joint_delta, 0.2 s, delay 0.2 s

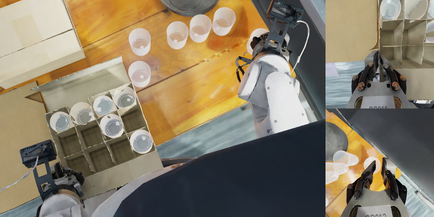R joints -99 -89 81 -95 -89 36 41, 443 -236 88, 65 -28 -71, -43 -90 -4, 15. L joints 146 -95 -87 -118 87 11 -32, 171 271 72, 51 15 -85, 28 -96 0, 2. Camera 114 49 1115, 17 -1 -98, -8 -100 0

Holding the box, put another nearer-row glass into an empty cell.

R505496508531517491475485 L500500500500500500500498
